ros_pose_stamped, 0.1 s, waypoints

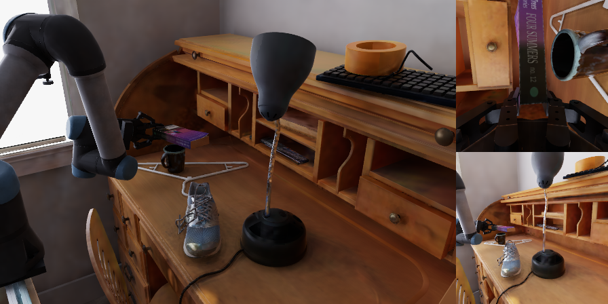R 513 360 142, 97 3 -25, -25 -2 -97, 27. Camera 68 -836 622, 48 78 -41, 85 -52 0
pose: {position: {x: 0.5132, y: 0.3598, z: 0.1420}, orientation: {x: -0.570, y: 0.548, z: -0.430, w: 0.436}}
gripper: {position: 0.0270}

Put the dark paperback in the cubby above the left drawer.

pose: {position: {x: 0.5080, y: 0.3416, z: 0.2251}, orientation: {x: -0.590, y: 0.494, z: -0.435, w: 0.467}}
gripper: {position: 0.0000}
